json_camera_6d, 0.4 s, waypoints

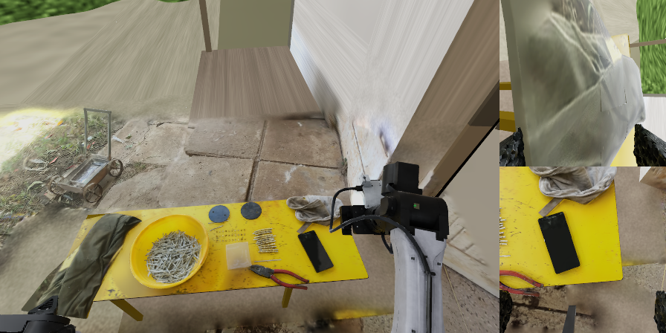R 289 144 641, 4 29 96, 100 -1 -4, 94. L -605 437 771, -23 -36 90, 10 -93 -35, 66. Camera 871, -2 -70 -71
{"right": {"position": [0.289, 0.144, 0.641], "rotation": [0.000, -0.958, 0.286, 0.999, -0.011, -0.038], "gripper": 0.094}, "left": {"position": [-0.605, 0.437, 0.771], "rotation": [-0.967, -0.012, -0.253, 0.102, -0.932, -0.347], "gripper": 0.066}}

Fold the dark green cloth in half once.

{"right": {"position": [0.289, 0.144, 0.641], "rotation": [0.000, -0.958, 0.285, 0.999, -0.011, -0.038], "gripper": 0.094}, "left": {"position": [-0.591, 0.413, 0.761], "rotation": [-0.974, -0.023, -0.225, 0.087, -0.958, -0.275], "gripper": 0.051}}
